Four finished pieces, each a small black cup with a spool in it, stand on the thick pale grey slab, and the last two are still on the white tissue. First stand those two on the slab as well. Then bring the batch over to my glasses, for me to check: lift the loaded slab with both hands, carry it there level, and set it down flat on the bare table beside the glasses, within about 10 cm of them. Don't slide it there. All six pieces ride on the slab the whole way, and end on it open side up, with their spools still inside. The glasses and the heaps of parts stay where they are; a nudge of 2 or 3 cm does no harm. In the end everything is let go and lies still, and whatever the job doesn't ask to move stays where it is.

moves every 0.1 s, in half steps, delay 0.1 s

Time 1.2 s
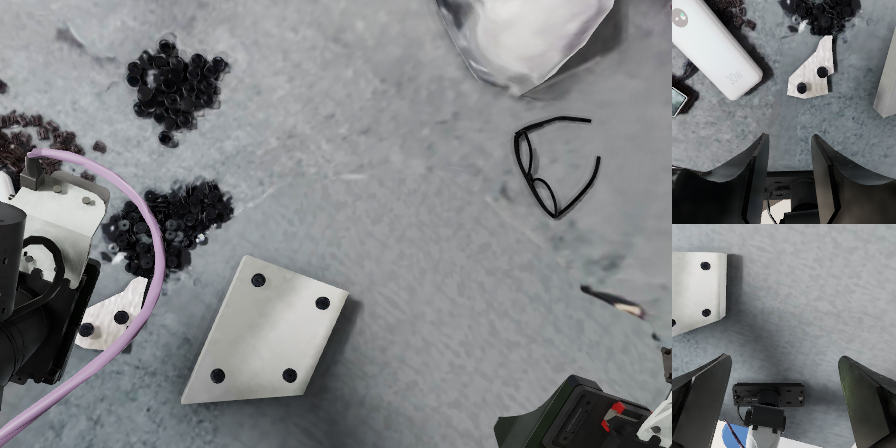C572 R579610227515588545595500470087 L474645253515593535594498465035

L518564489510514499500
L518562491508514500500
L517554493508512500500
L514544496508510500500
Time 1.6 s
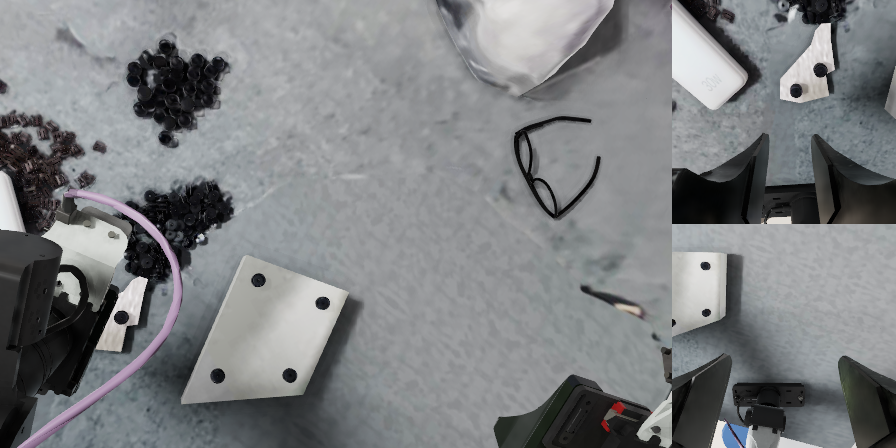C572 R579610227515588545595500470087 L476658249516593533592498460035

L512530499510508499500
L510522499510508499500
L508516500510508497500
L508516498508508498500
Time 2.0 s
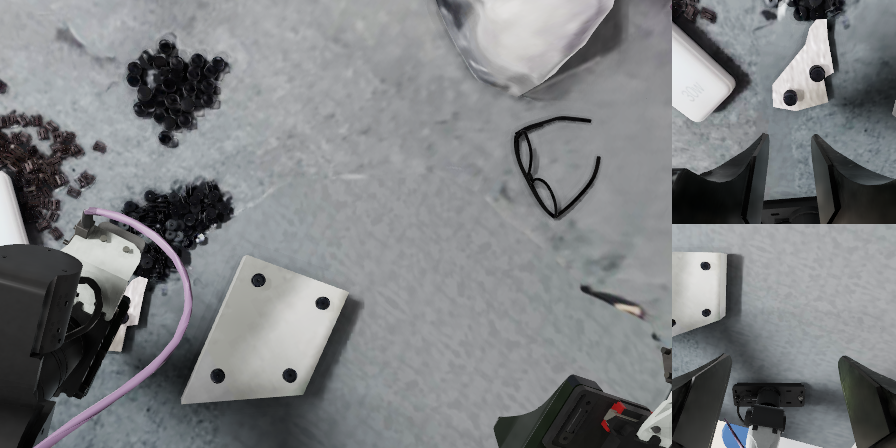C572 R579610227515588545595500470087 L478665247517593533590498457035

L508514498506506498500
L507512496504506499500
L508506498504506499500
L507508496504506499500
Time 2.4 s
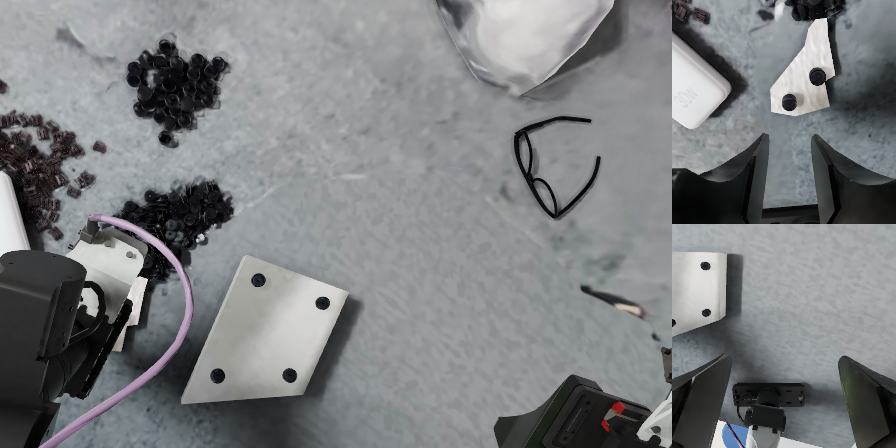C572 R579610227515588545595500470087 L478668247517593533590499456035

L507510494504506499500
L506510492502506499500
L505504495504506499500
L506498498504506499500
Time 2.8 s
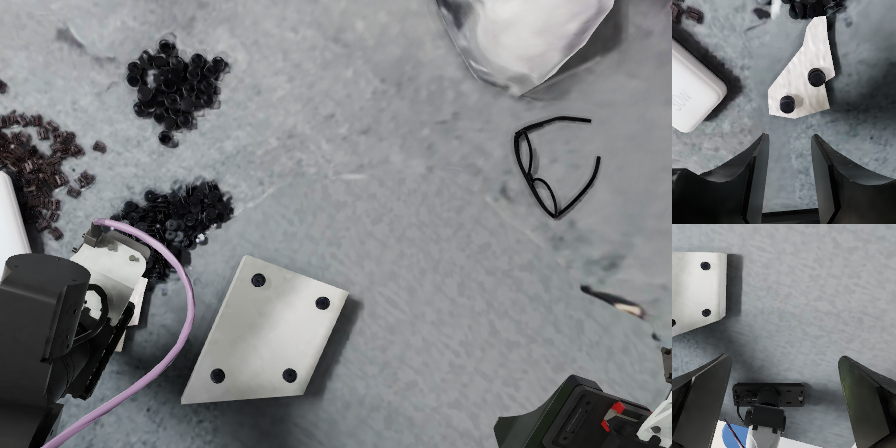C572 R579610227515588545595500470087 L478670246518593533590499456035

L503498497504506499500
L503496497
L505498495
L505498495
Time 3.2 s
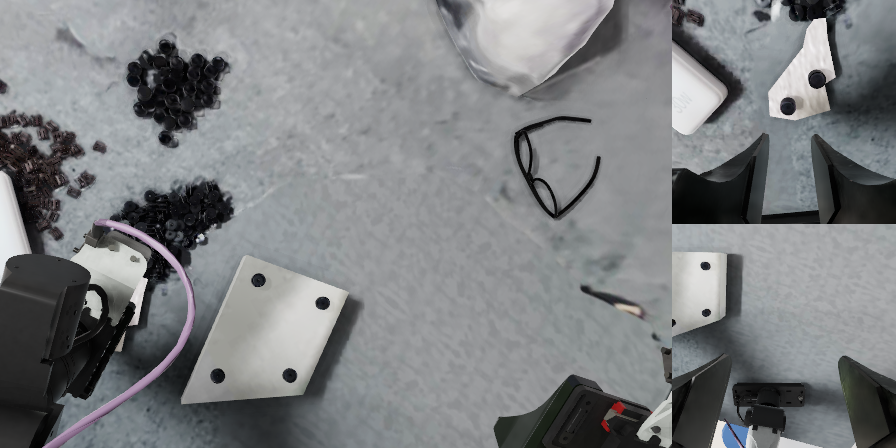C572 R579610227515588545595500470087 L478670247518592534589499455035

L503498497
hold
hold
hold
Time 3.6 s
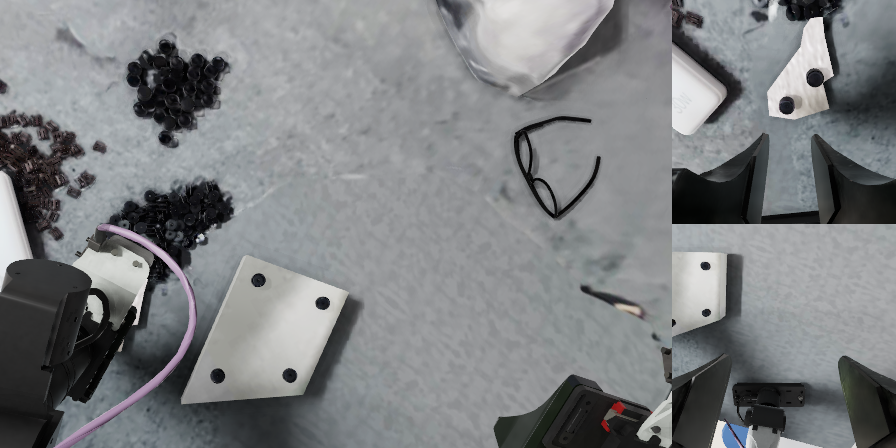C572 R579610227515588545595500470087 L478670246518592534588500453035

L503508503
L502516508
L503532512
L504542514
L502542514
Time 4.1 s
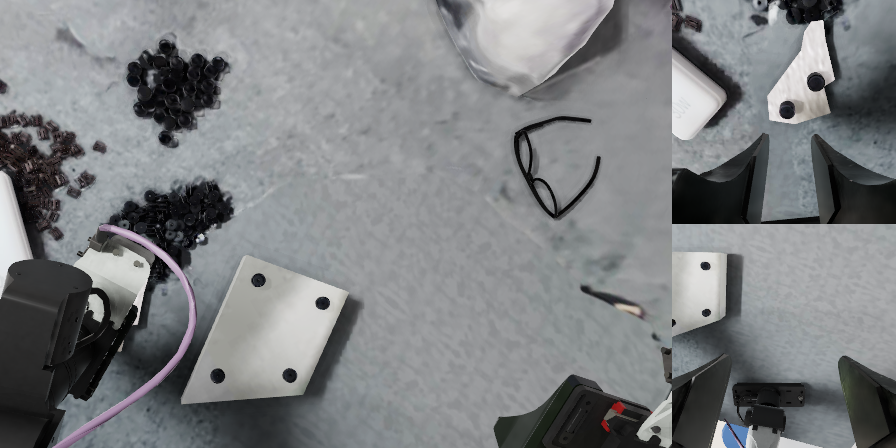C572 R579610227515588545595500470087 L479672247519592535588500453035

L501536512
L501530512
L503528510
L502526506
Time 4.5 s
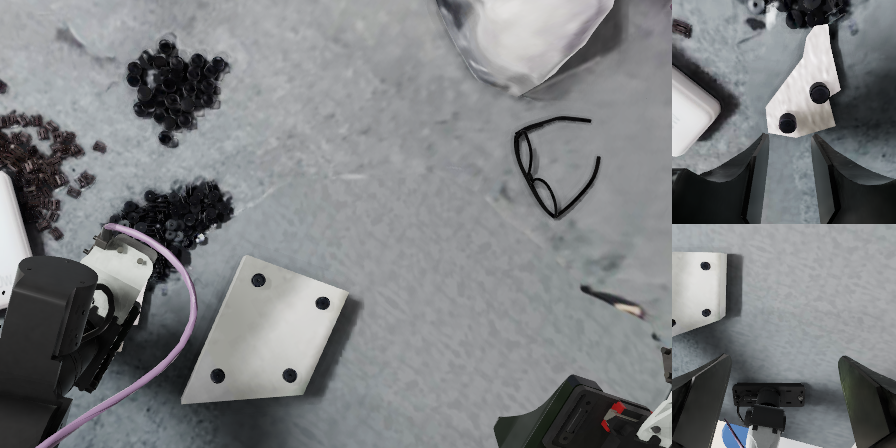C572 R579610227515588545595500470087 L479677248519592535588500453035

L502524506
L499524504
L499524502
L501522502
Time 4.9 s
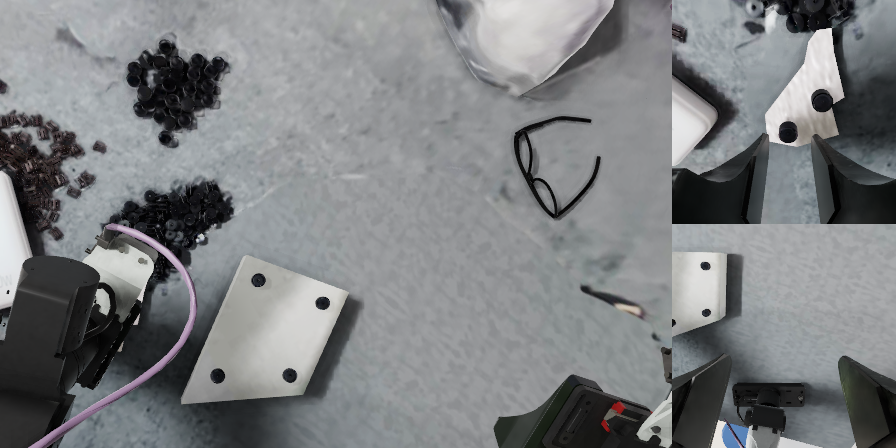C572 R579610227515588545595500470087 L479680248519592535588500453035

L501518502
L501514502
L498512501
L499512498
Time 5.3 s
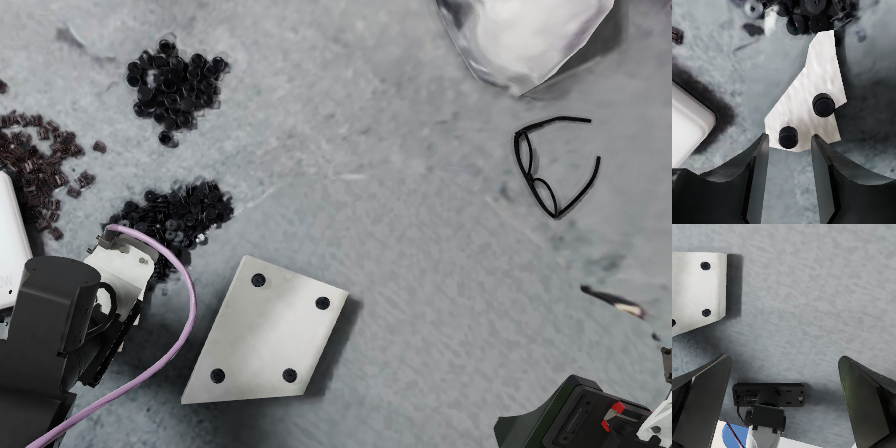C572 R579610227515588545595500470087 L479681249519591536588500452035

L498512499
L499512496
L499508498
L499504498
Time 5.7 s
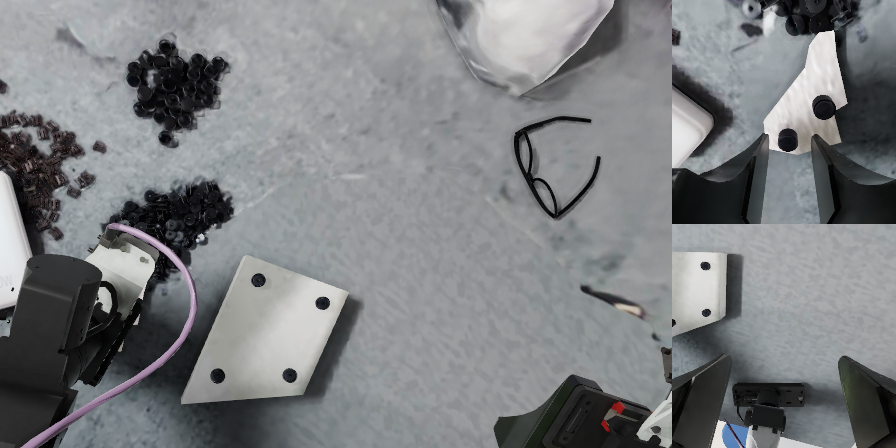C572 R579610227515588545595500470087 L479682248519592535588500452035

hold
hold
hold
L498500501500498500475
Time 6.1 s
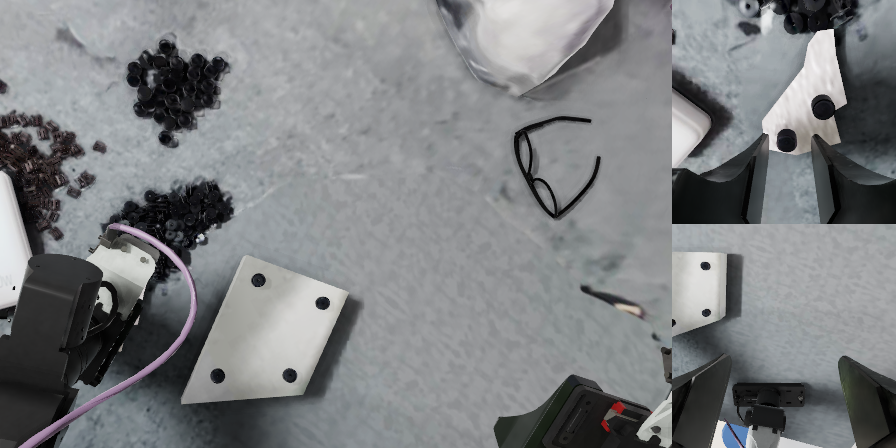C572 R579610227515588545595500470087 L479682248519592534588499452035

L498500501500498500475
L498500501500498500485
L498500501500498500494
L498500501500498500494
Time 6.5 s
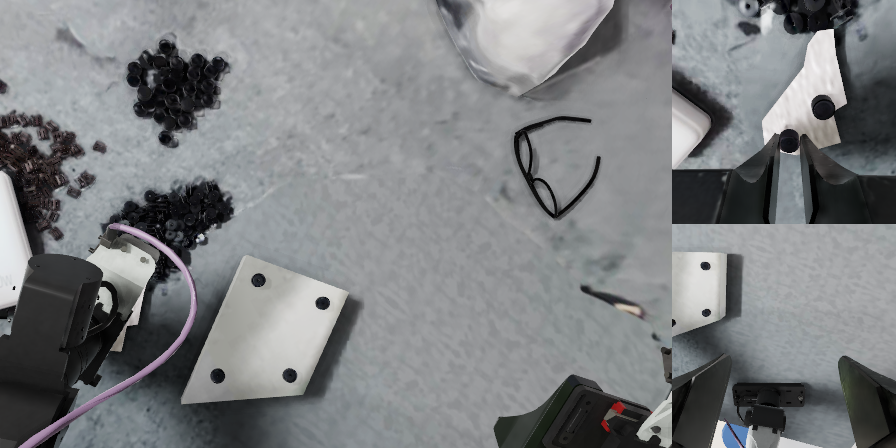C572 R579610227515588545595500470087 L479682248519592534588499452016

L498500501500498500494
L500490500500498500504
L499480498
L498448494
L497418490
L504376491
L508354485502500499500
L535388478496504501500
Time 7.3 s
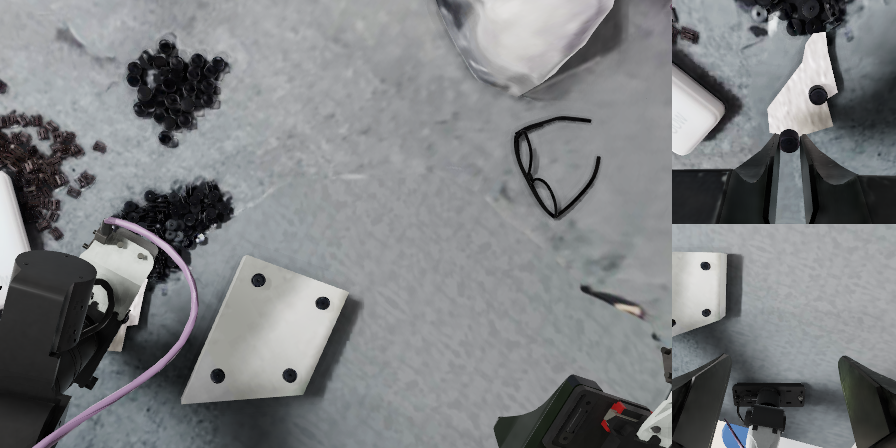C572 R579610227515588545595500470087 L480671250520591537588500453016

L559432472491506505500
L575468469487508506500
L544484480489500507500
L544486494496496507500
